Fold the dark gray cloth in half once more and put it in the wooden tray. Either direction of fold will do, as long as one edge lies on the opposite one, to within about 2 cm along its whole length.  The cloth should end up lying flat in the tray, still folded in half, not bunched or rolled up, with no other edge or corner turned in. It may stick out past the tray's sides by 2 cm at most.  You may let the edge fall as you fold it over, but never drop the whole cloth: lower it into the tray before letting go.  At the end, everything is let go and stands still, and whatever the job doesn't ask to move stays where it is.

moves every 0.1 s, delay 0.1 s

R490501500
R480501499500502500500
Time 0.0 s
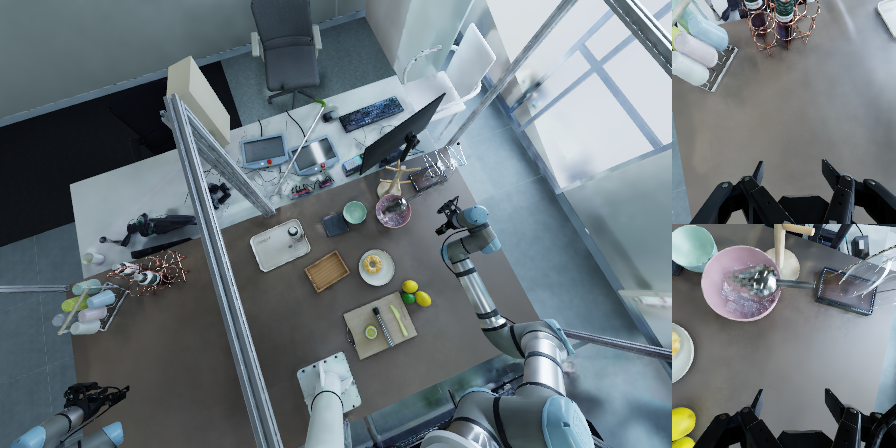C577 R636809318501600509578494563089 L269794137500599514600499507088

R453502498500504501489
R429503498500506502489
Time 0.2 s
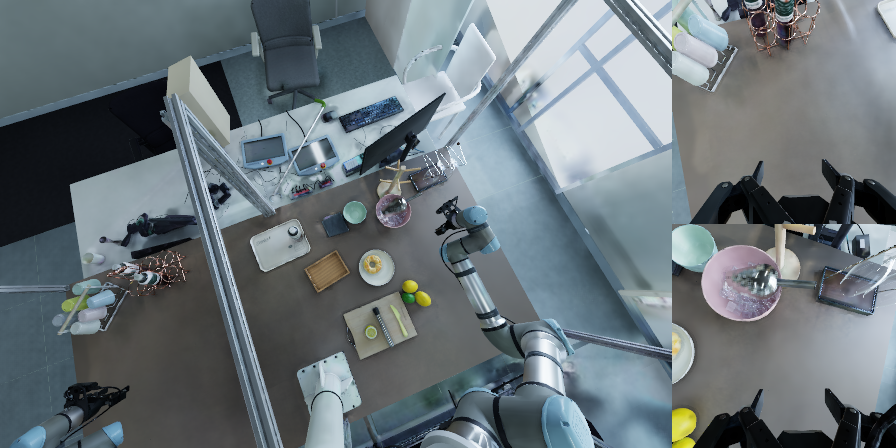C577 R634809318501600509578494562089 L269794137500599514600499507088

R407504498500507502480
R393505497500508503480
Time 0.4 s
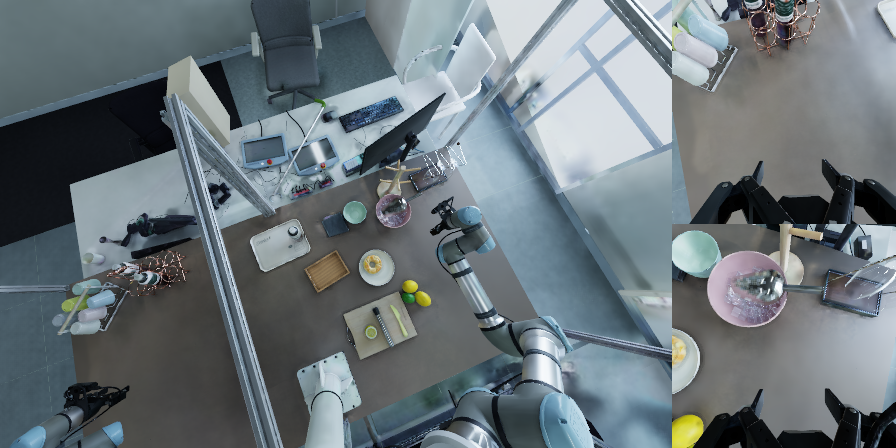C577 R627810318501600509580494560084 L269794137500599514600499507088

R385505496500509503481
R381505495500509503482
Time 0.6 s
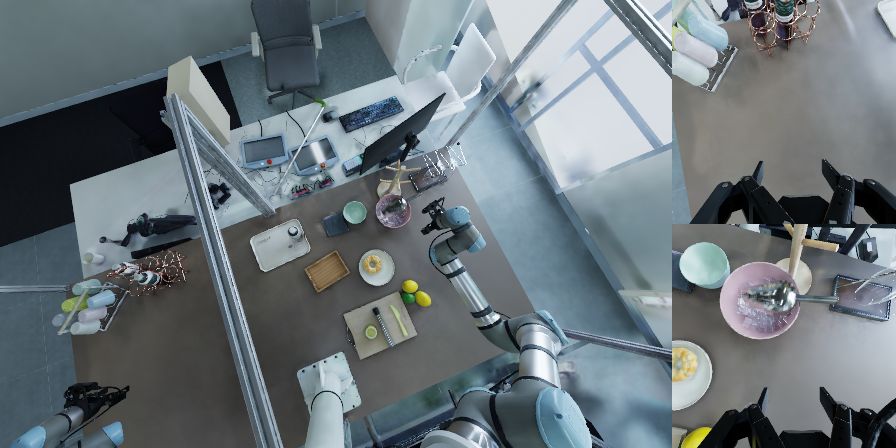C577 R615810317500600509582495558073 L269794137500599514600499507088

R379505495500510503481
R378506495500510503482
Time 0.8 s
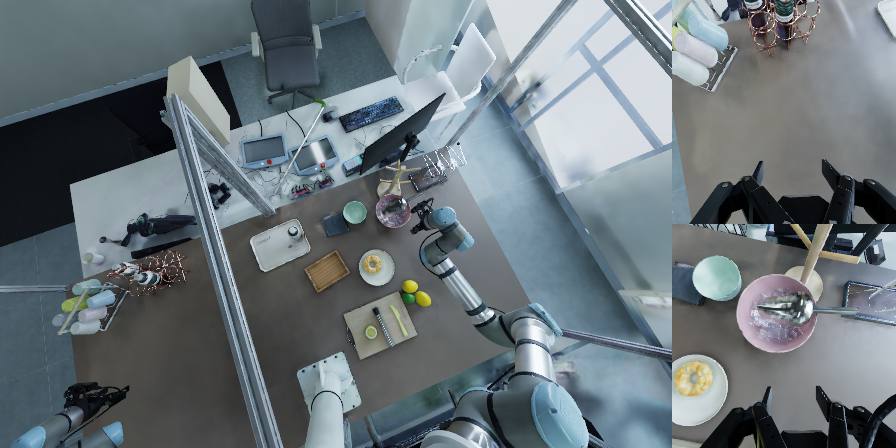C577 R601811317499600509584496554065 L269794137500599514600499507088

R378507495500510503481
R378508496500510503482
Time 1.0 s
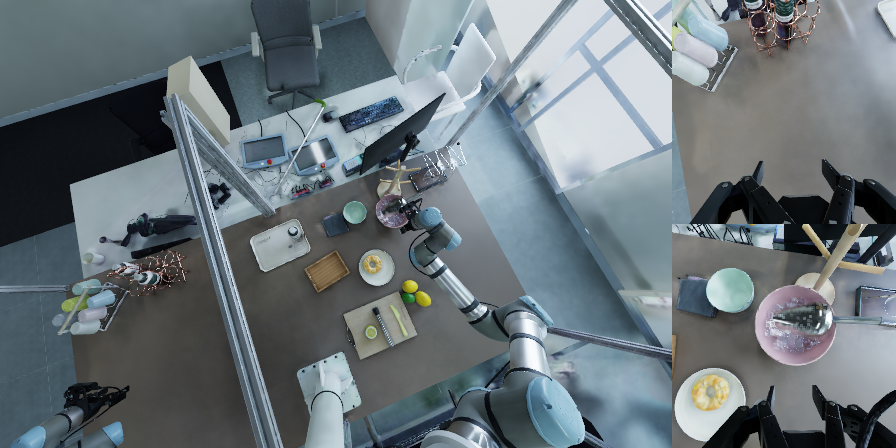C577 R586812317498600509586497551055 L269794137500599514600499507088

R378511498500510503481
R379514500500510503482
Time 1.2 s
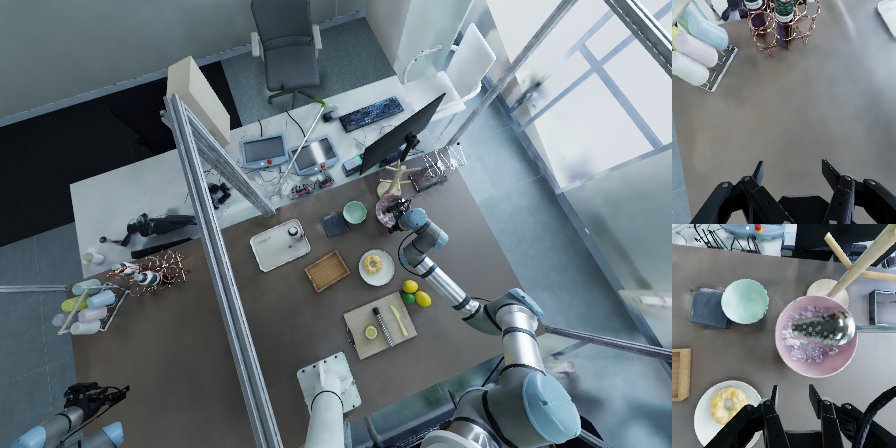C577 R571813316497600509588498547046 L269794137500599514600499507088

R381518502500507502490
R384521504500505502491
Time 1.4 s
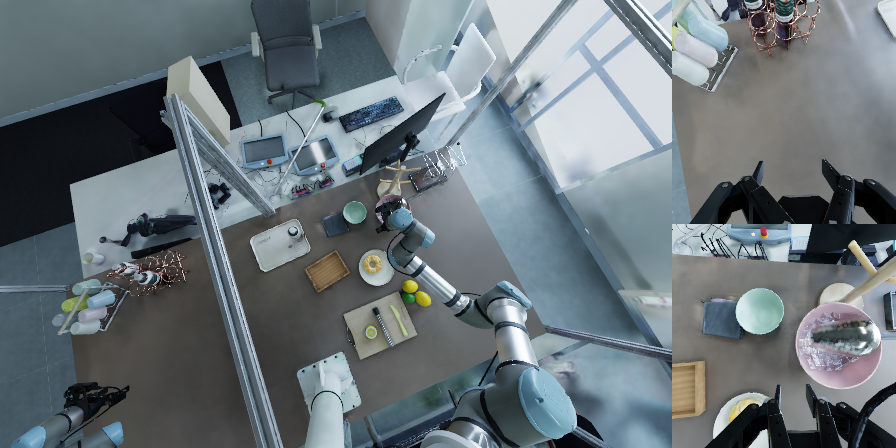C577 R557815316497600509590499543037 L269794137500599514600499507088

R387525507
R389528509
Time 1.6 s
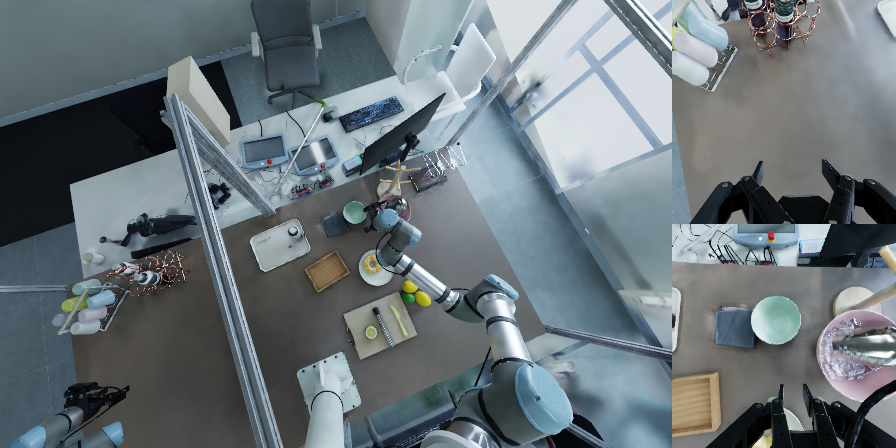C577 R543817317496600509591500541032 L269794137500599514600499507088

R390531512
R391533513
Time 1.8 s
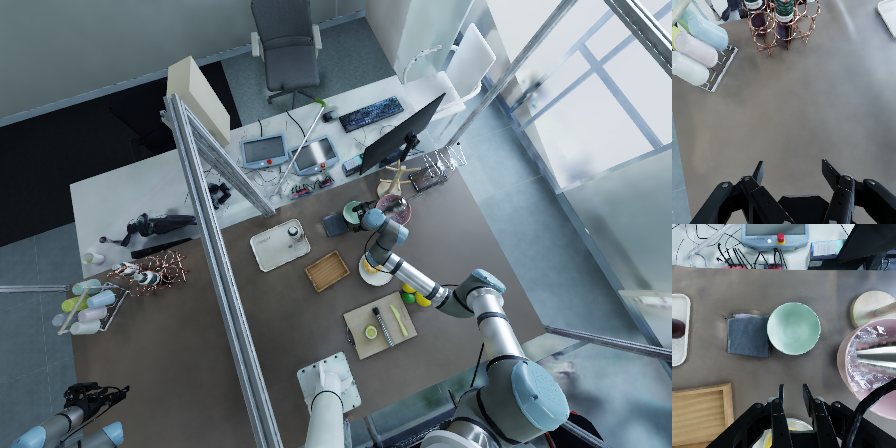C577 R530821318496600509592500540032 L269794137500599514600499507088

R392536514
R393538514
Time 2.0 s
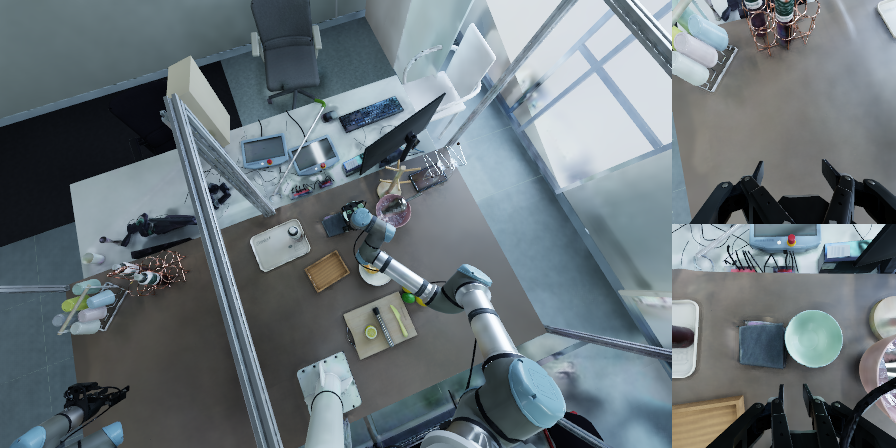C577 R517825320496600509592500540032 L269794137500599514600499507088

R405538512
R418537510
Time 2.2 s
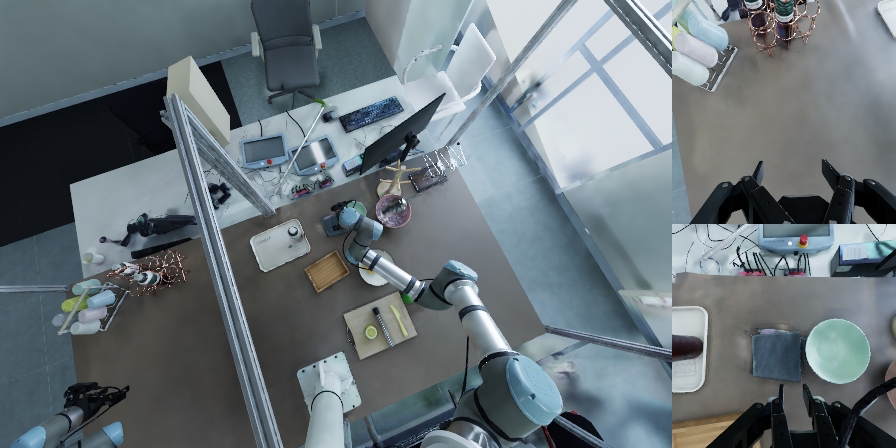C577 R505829321496600509592500540032 L269794137500599514600499507088

R434537506
R447538504
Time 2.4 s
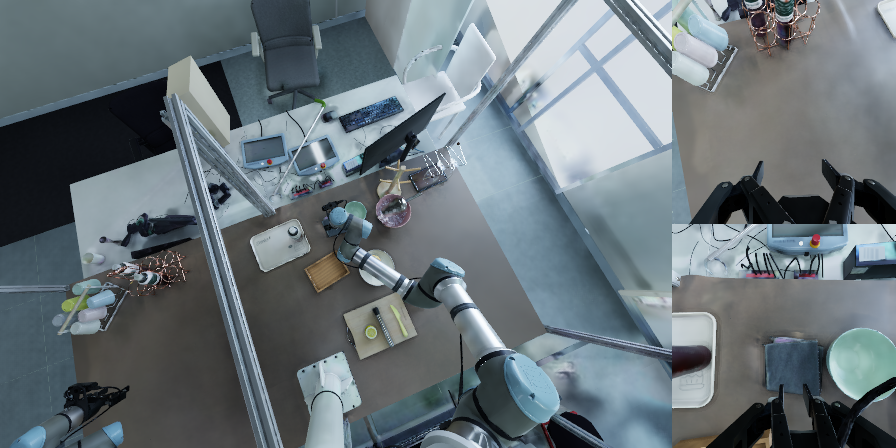C577 R494834323496600509592500540032 L269794137500599514600499507088

R461532502
R472526501
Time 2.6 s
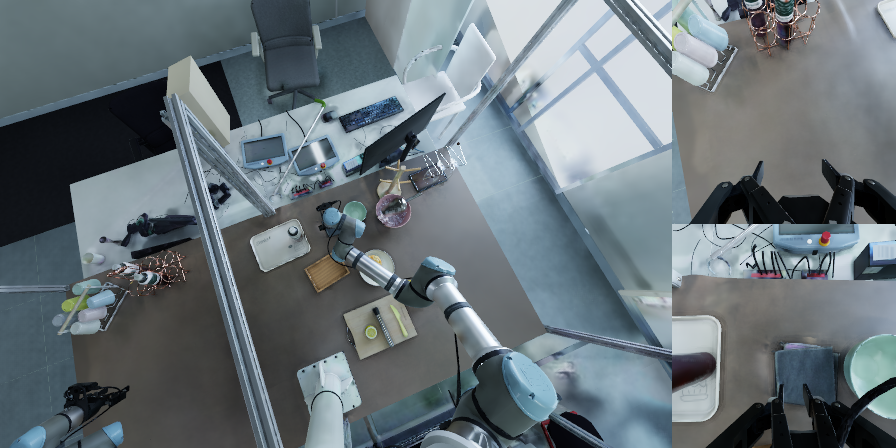C577 R488839324496600509592500540032 L269794137500599514600499507088

R482517500
R489510499
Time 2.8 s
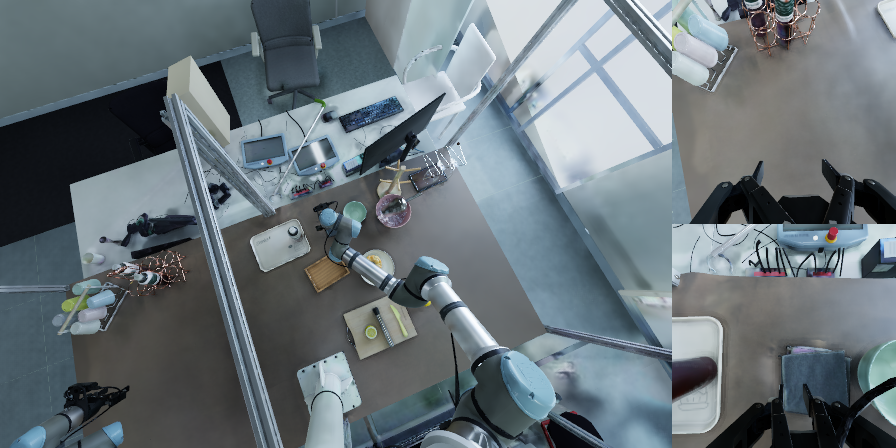C577 R484842324496600509592500540032 L269794137500599514600499507088

R493505499
R495502499
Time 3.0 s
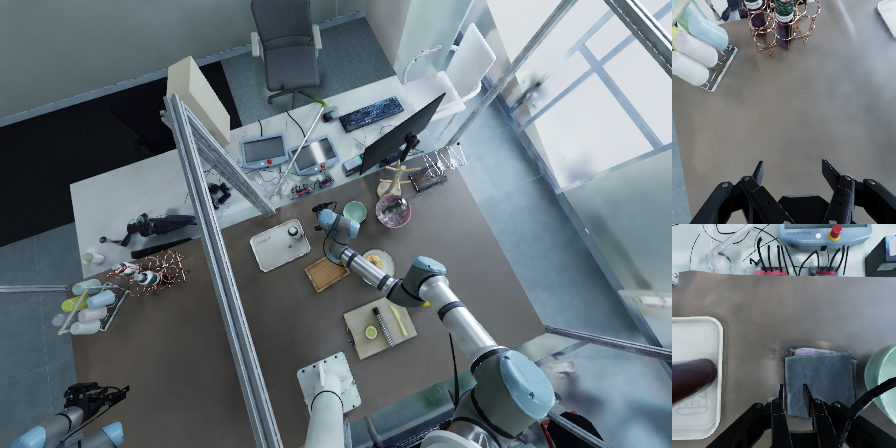C577 R483844324496600509592500540032 L269794137500599514600499507088

R496500499
R497499499
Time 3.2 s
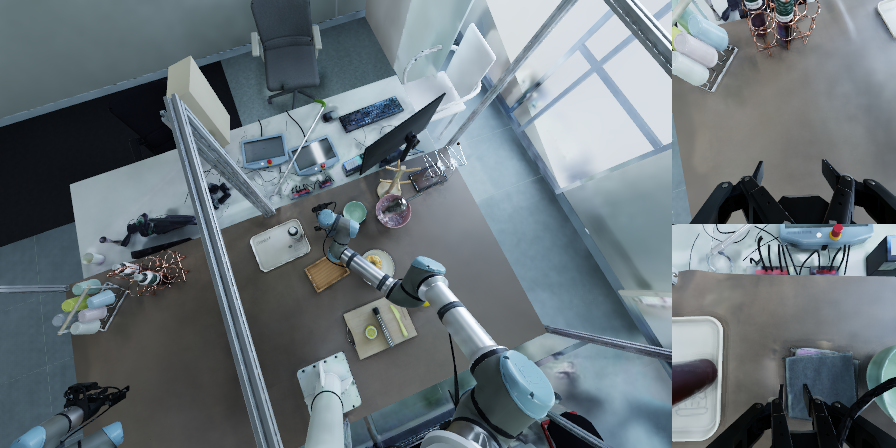C577 R483844324496600509592500540032 L269794137500599514600499507088

R497499500
hold
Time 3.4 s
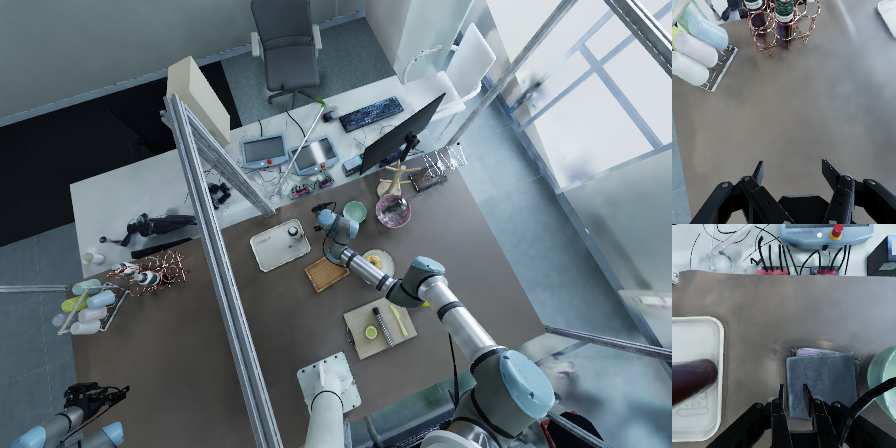C577 R482844324496600509592500540032 L269794137500599514600499507088

hold
hold
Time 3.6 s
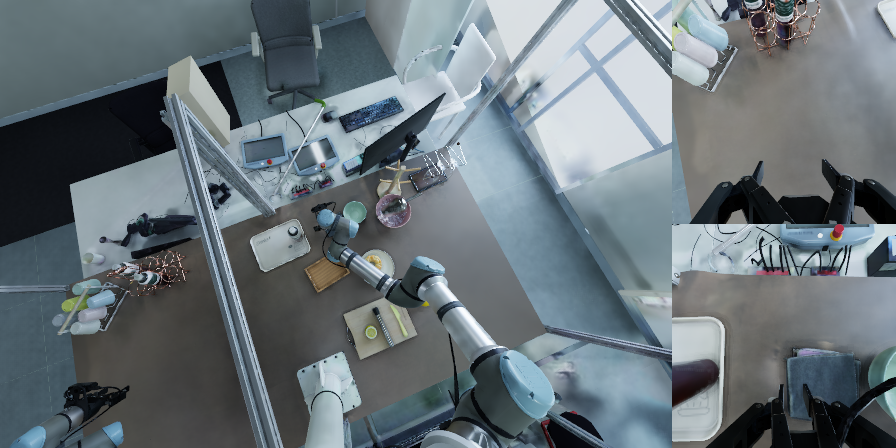C577 R482844324496599509592500540032 L269794137500599514600499507088

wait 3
R499507500
R497513499500502500500
R497518499
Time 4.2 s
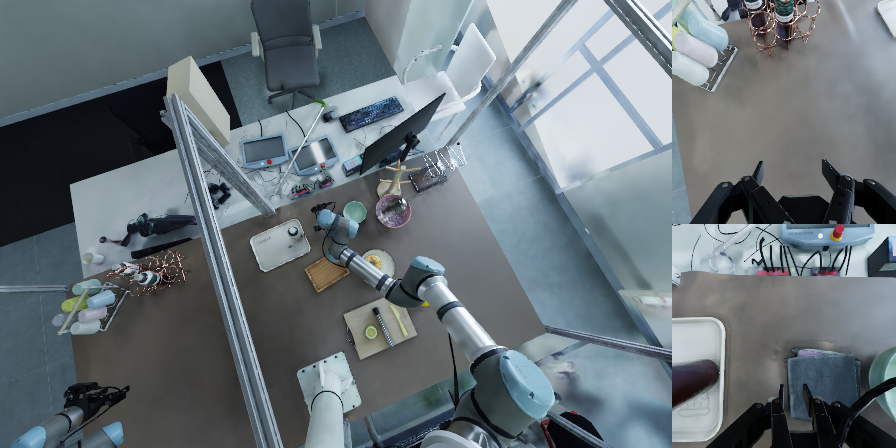C577 R482845324496599509592500540032 L269794137500599514600499507088

R496521499
R497519499
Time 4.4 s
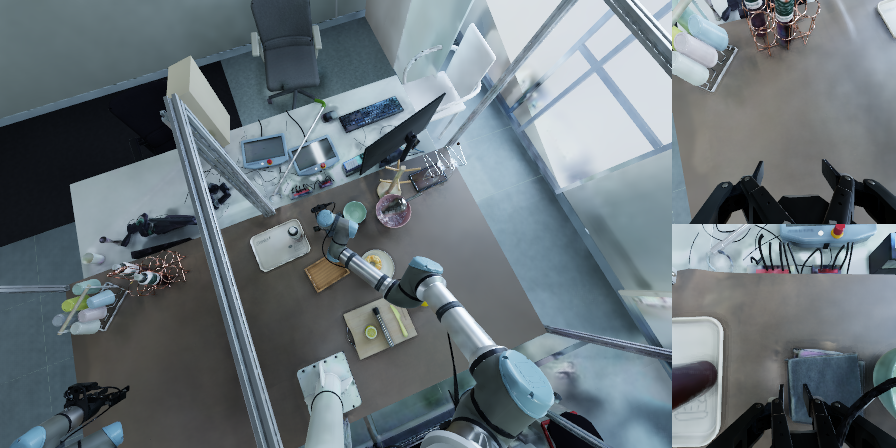C577 R481847324496599509592500539032 L269794137500599514600499507088

R498517500
R499512500
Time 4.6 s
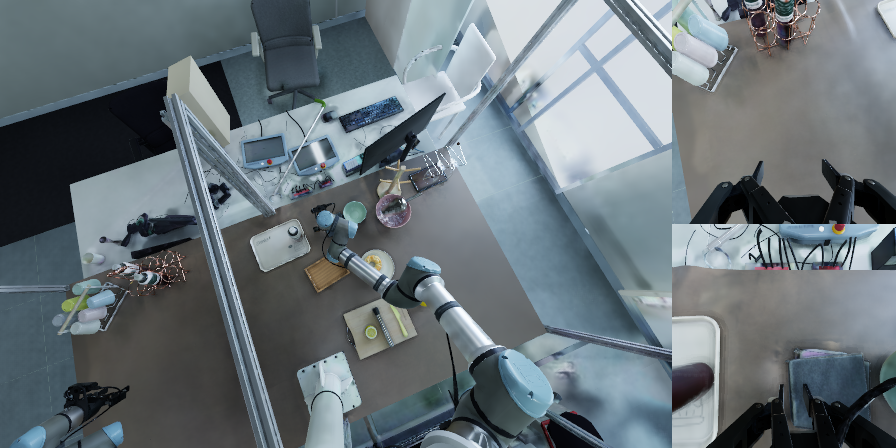C577 R481849324496599509592500539032 L269794137500599514600499507088

R499508500
R500505500500500500468
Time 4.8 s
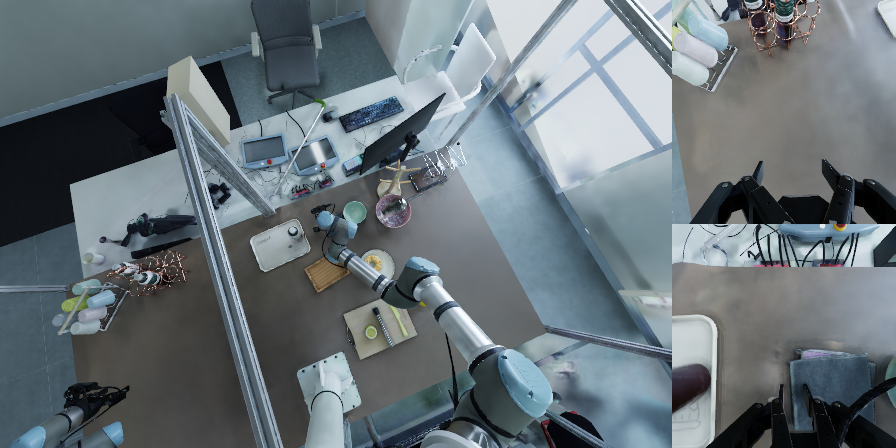C577 R481851324496599509592500539032 L269794137500599514600499507088

R500504499500500499468
R500502499500500499468
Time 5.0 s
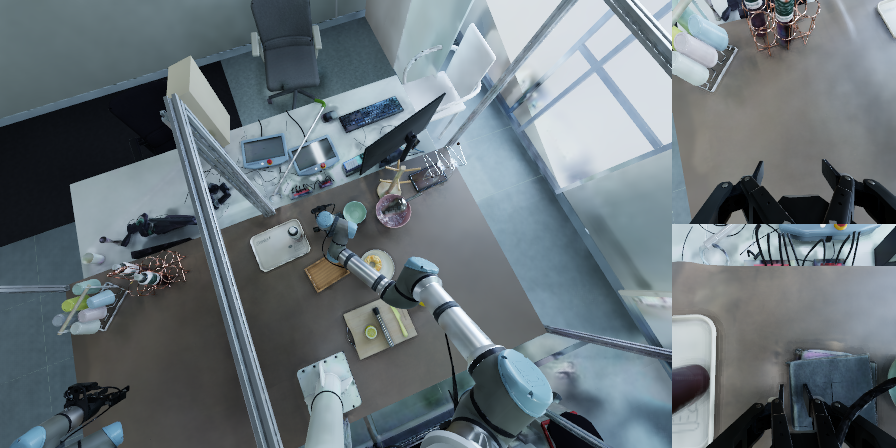C577 R481851324496599509592500539032 L269794137500599514600499507088

hold
R500500499500500500485
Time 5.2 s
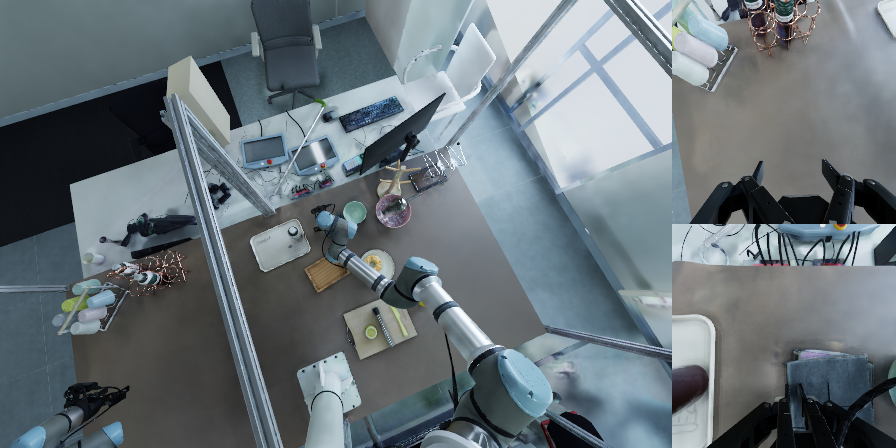C577 R481851324496599509592500539013 L269794137500599514600499507088

R501500500500500500492
R502494500500500500492
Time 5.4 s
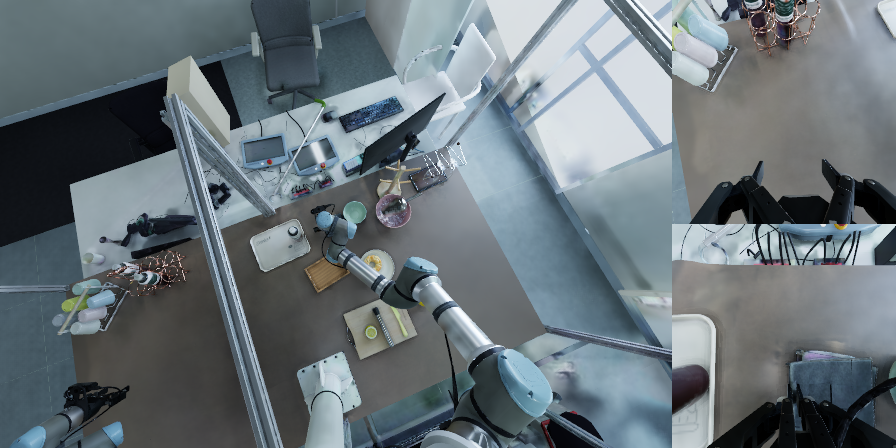C577 R481851323496599509592500539009 L269794137500599514600499507088

R503488501500500500492
R507475502
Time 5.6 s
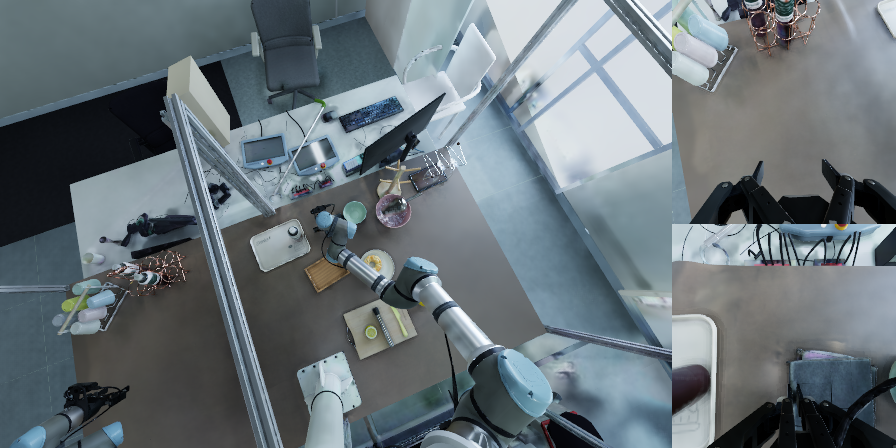C577 R480851323496599509592500539009 L269794137500599514600499507088

R509463504
R510462505
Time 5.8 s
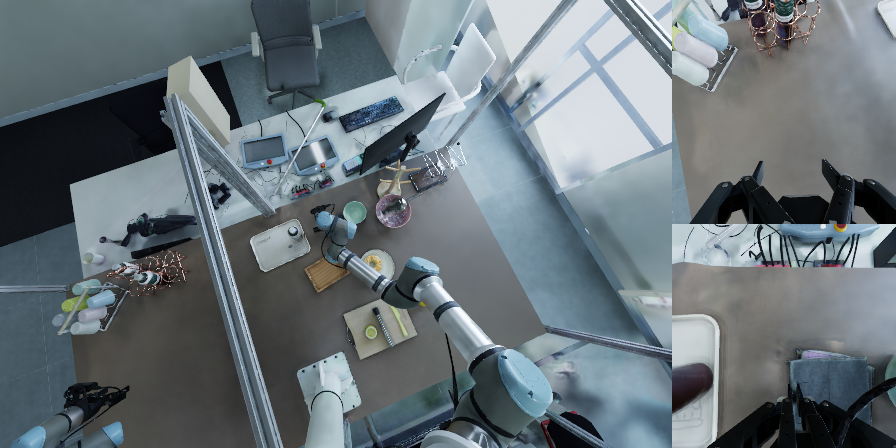C577 R481849323496599509592500539009 L269794137500599514600499507088

R509464504
R507475503
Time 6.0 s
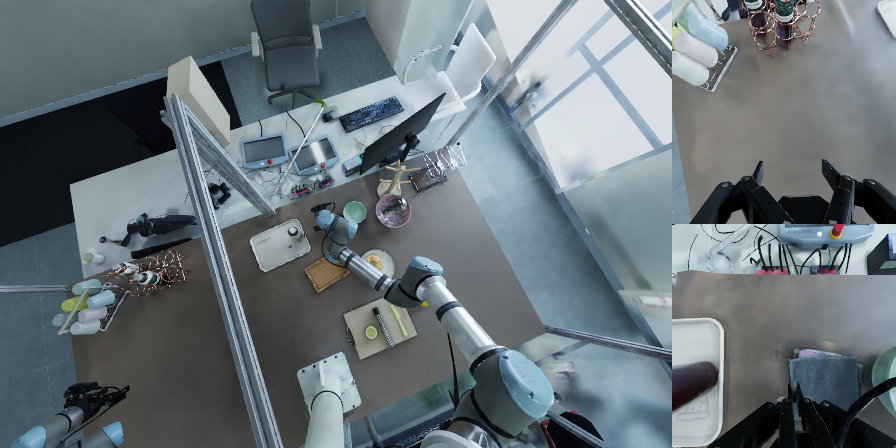C577 R482844324496599509592500539009 L269794137500599514600499507088

R505484503
R504491502
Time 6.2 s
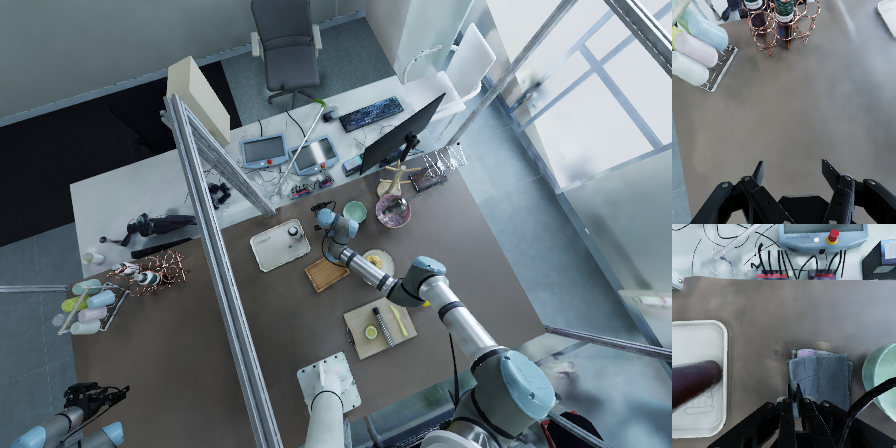C577 R482841324496599509592500539009 L269794137500599514600499507088

R503495502
R503497502
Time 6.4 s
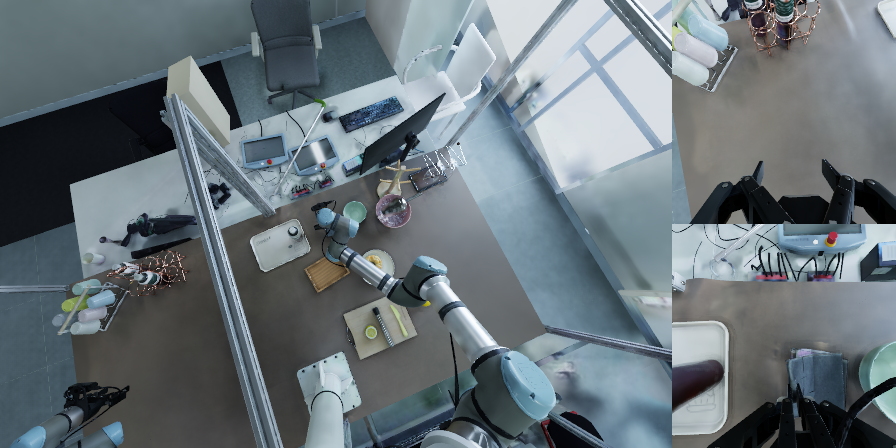C577 R482840324496599509592500539009 L269794137500599514600499507088

R503498502
R503499501
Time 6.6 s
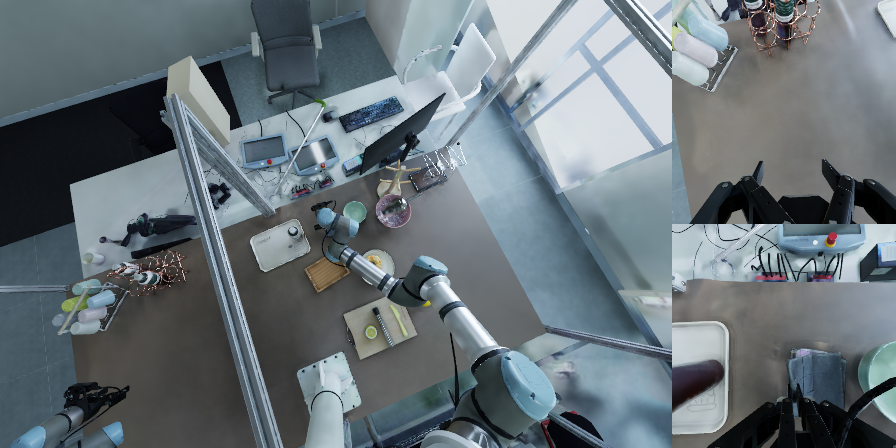C577 R483839324496599509592500539009 L269794137500599514600499507088

R502499501
hold
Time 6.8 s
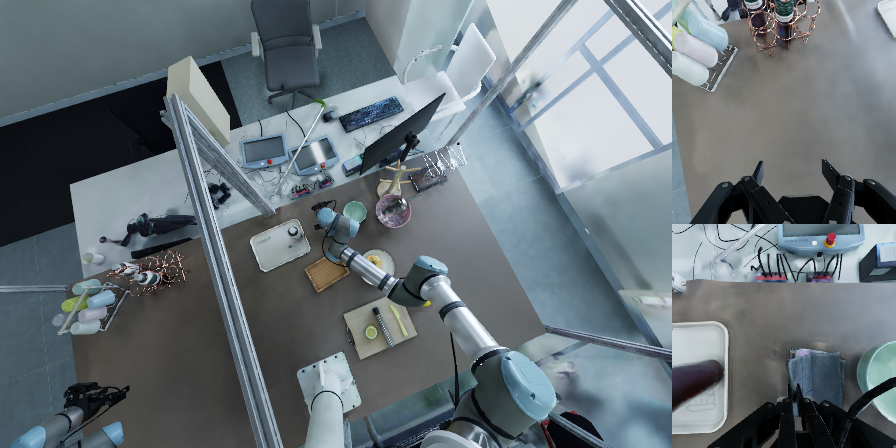C577 R483839324496599509592500539009 L269794137500599514600499507088

hold
hold
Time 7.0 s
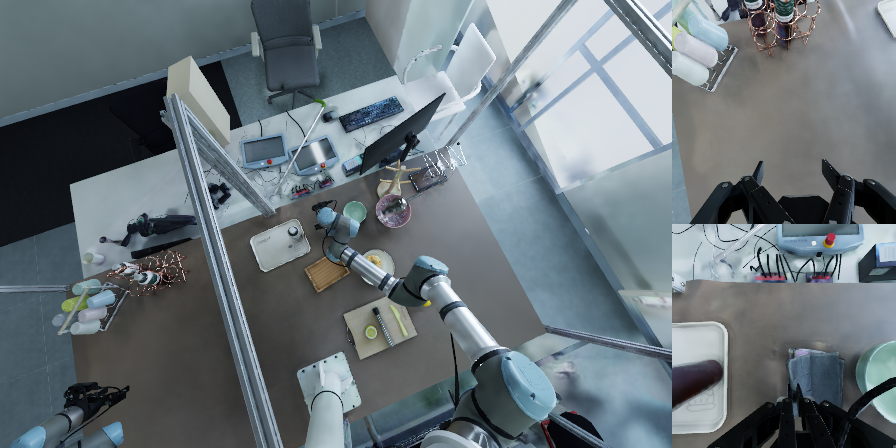C577 R483839324496599509592500539009 L269794137500599514600499507088

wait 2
R501494500
R502488499
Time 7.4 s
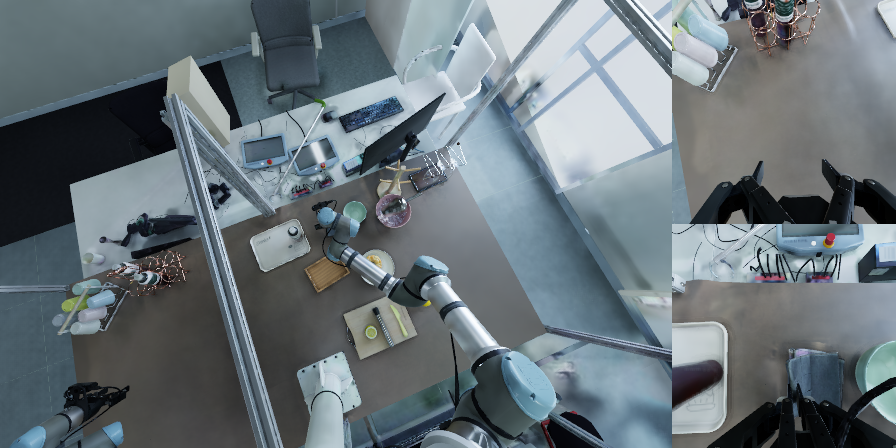C577 R483839324496599509592500539009 L269794137500599514600499507088

R505470499
R508455499
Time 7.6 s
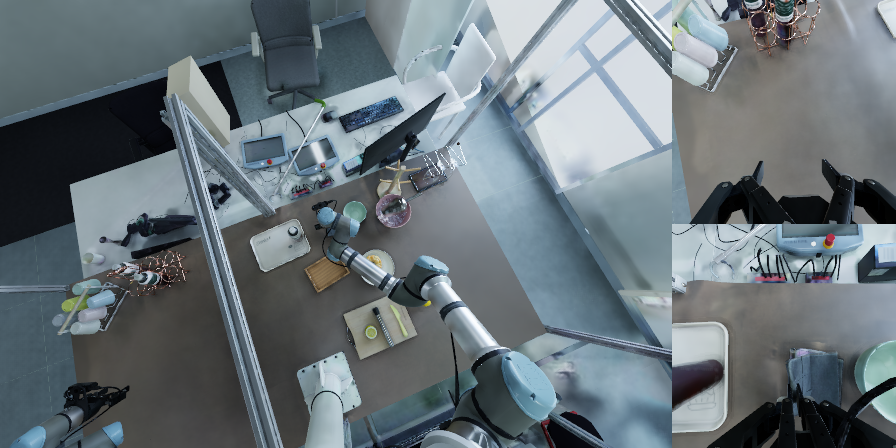C577 R483838324496599509592500539009 L269794137500599514600499507088

R510441498
R512432498
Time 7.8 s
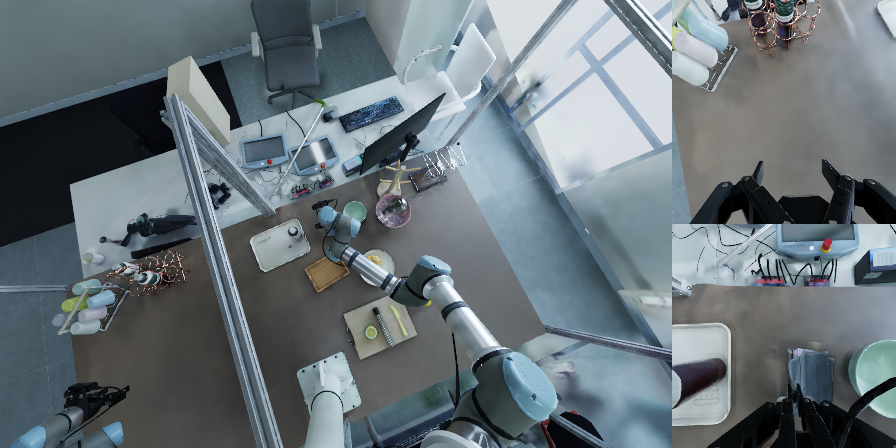C577 R484833324496599509592500539009 L269794137500599514600499507088

R509434491500507500492
R506439484500514500492
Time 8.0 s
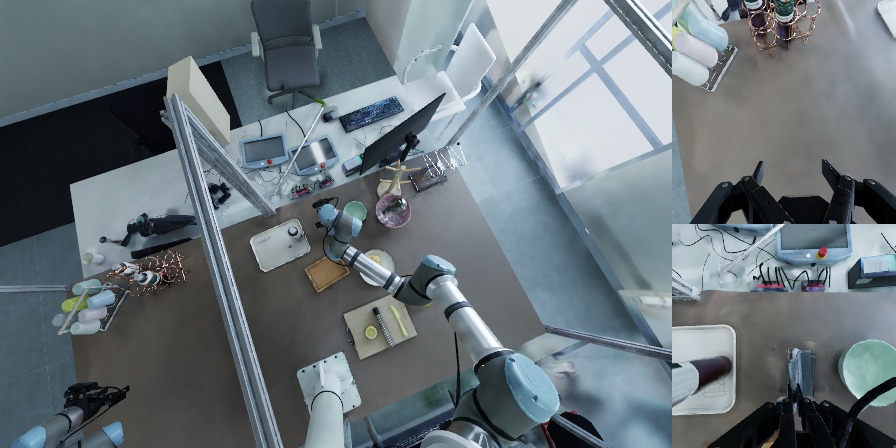C577 R485825324496599509592500538009 L269794137500599514600499507088

R499455473500528500492
R493470464500540500492
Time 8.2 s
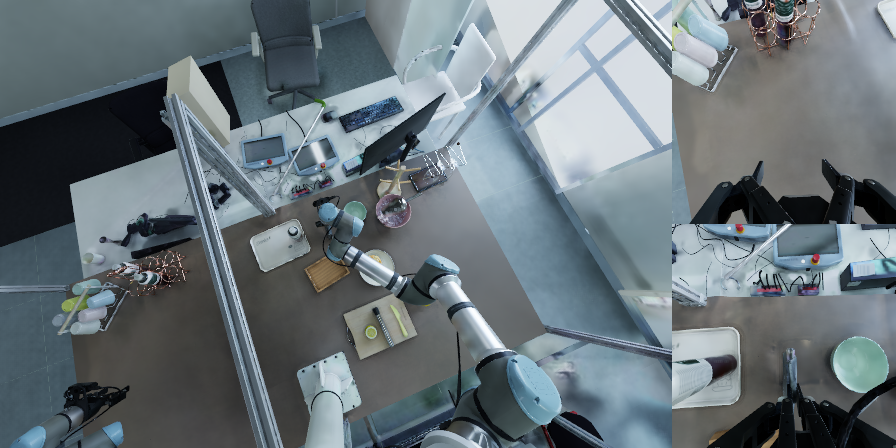C577 R486817323497599509594500534009 L269794137500599514600499507088

R488482457500549500492
R485491451500555500492
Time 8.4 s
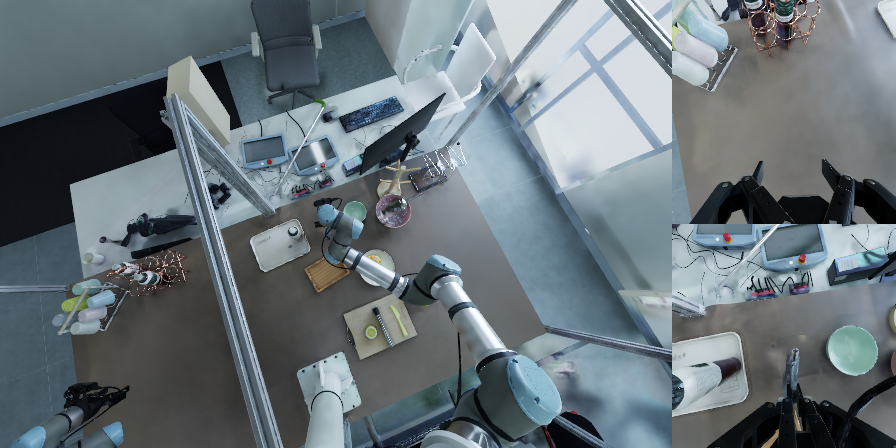C577 R486813319498599510598500519009 L269794137500599514600499507088

R483496448500557500492
R482498446500559500492
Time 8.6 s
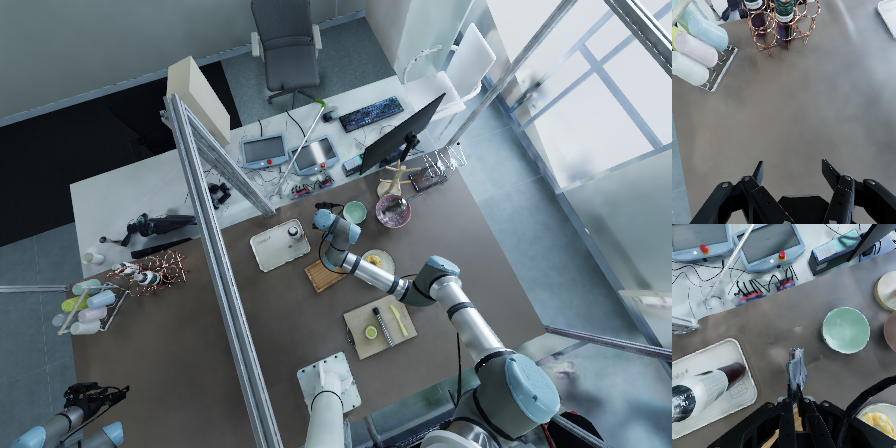C577 R484811313500600510600500497009 L269794137500599514600499507088

R482500446500559500492
R481500445500559499492
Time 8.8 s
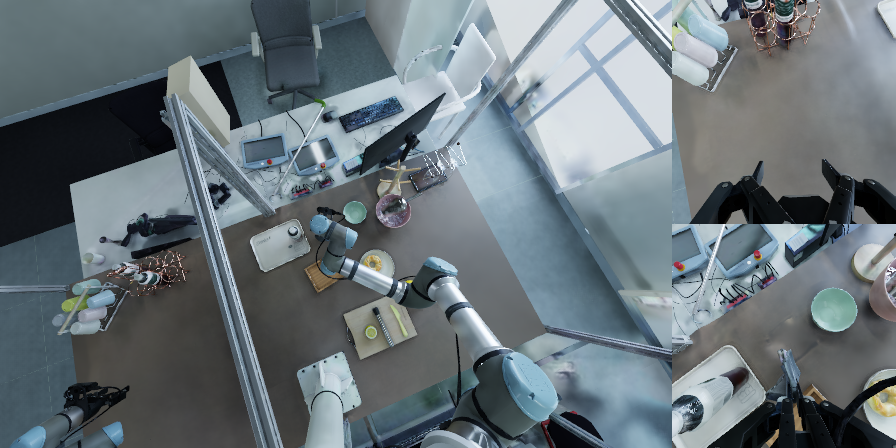C577 R482811307503600510596500473009 L269794137500599514600499507088

R482500446500559499492
R482500446500559500492
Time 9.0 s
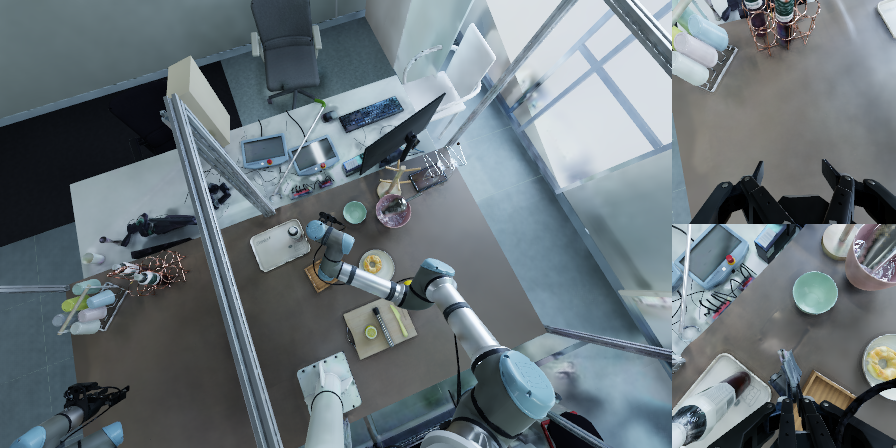C577 R480811301505600508586500450009 L269794137500599514600499507088

R488503446501547500492
R493507445501536500492
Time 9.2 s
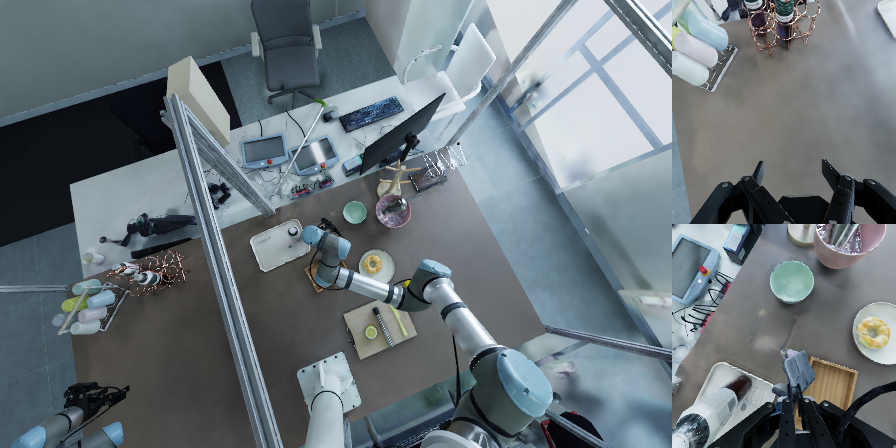C577 R478811294508599507571499430009 L269794137500599514600499507088

R502512446501522500492
R510517447500512500492
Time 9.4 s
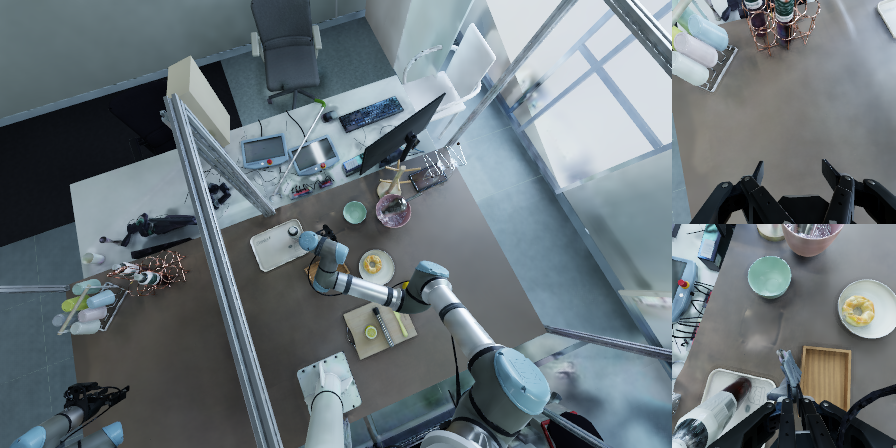C577 R477812288508599506559500419009 L269794137500599514600499507088

R516519449500506500492
R519520452
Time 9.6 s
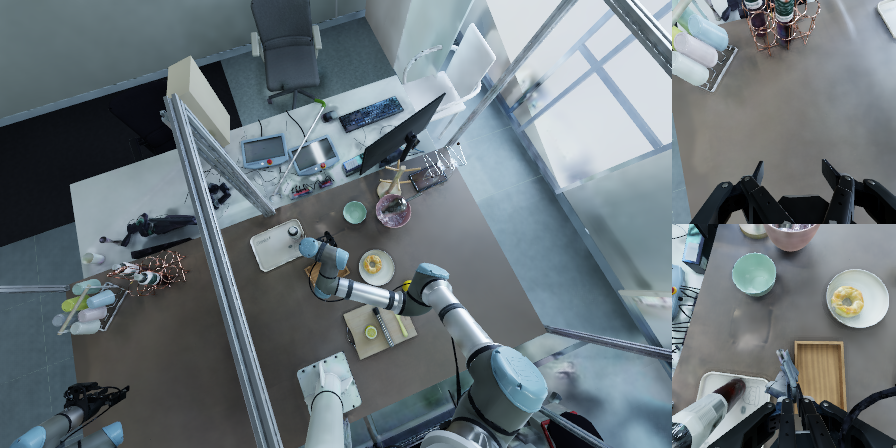C577 R478813282509599506553500415009 L269794137500599514600499507088

R521522455
R522523457
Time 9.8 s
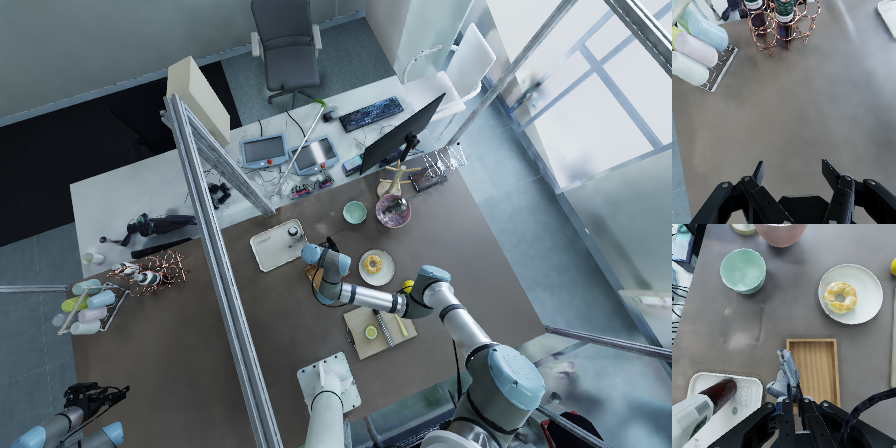C577 R480816276509599505552500415009 L269794137500599514600499507088

R522526459
R521528461
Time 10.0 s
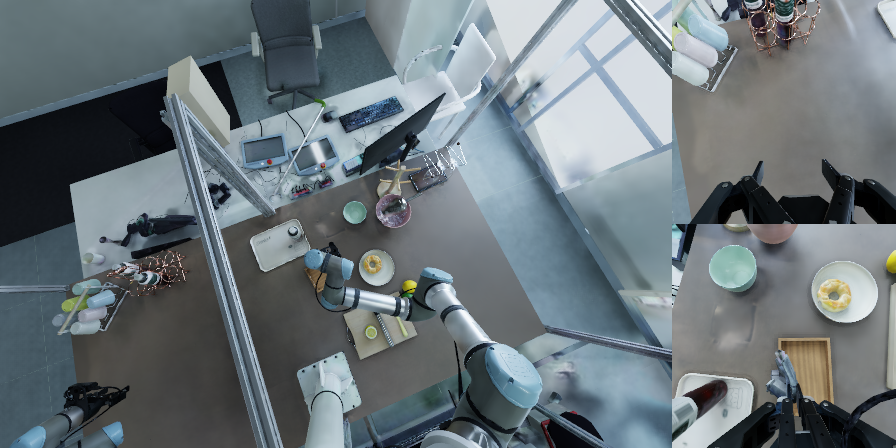C577 R483818271509599505552500415009 L269794137500599514600499507088

R520530463
R519531466
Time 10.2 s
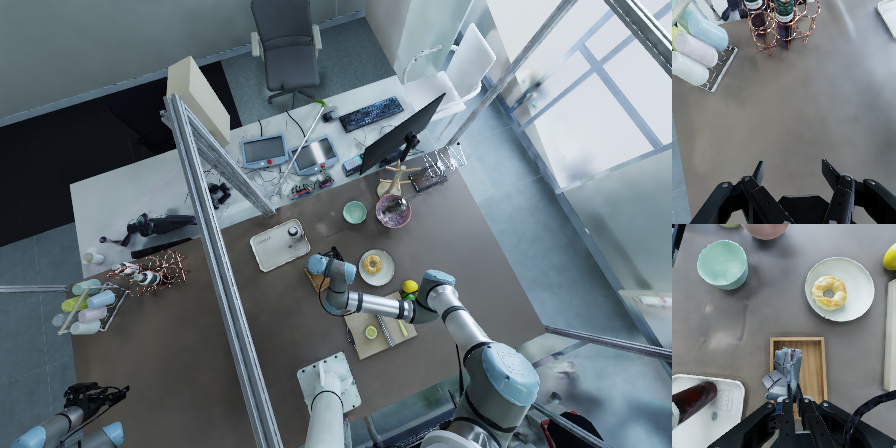C577 R486822266509599505552500415009 L269794137500599514600499507088

R517532468
R516532470
